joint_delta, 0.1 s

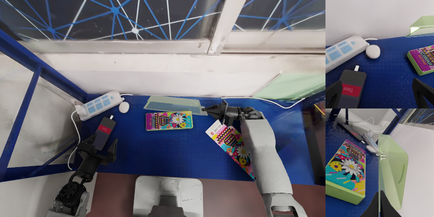R joints -11 -23 13 66 -21 54 81, 548 -154 79, 7 100 1, 79 -6 61, 2. L joints -39 19 5 -130 17 26 3, 393 259 153, 89 -18 -43, -19 -98 0, 89. Camera 338 -4 776, 29 6 -96, 5 -100 -4

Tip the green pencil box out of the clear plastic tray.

R502503495500499500506498 L500500500500500500500501
